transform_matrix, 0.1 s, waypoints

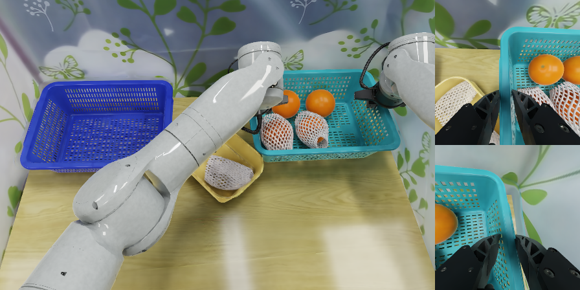R 545 -493 123, 32 -29 -90, -22 -95 22, 27. L 559 -161 122, 37 -9 -92, -7 -100 7, 17. Camera 92 -27 772, 50 -5 -86, -10 -100 0
right matrix: 0.919 -0.225 0.324 0.545 -0.131 -0.949 -0.288 -0.493 0.372 0.222 -0.901 0.123; gripper: 0.027
left matrix: 0.926 -0.069 0.371 0.559 -0.038 -0.995 -0.089 -0.161 0.375 0.069 -0.924 0.122; gripper: 0.017

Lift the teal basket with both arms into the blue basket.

right matrix: 0.910 -0.221 0.350 0.542 -0.118 -0.949 -0.292 -0.484 0.397 0.224 -0.890 0.180; gripper: 0.000
left matrix: 0.920 -0.073 0.386 0.567 -0.033 -0.994 -0.109 -0.153 0.391 0.088 -0.916 0.176; gripper: 0.000
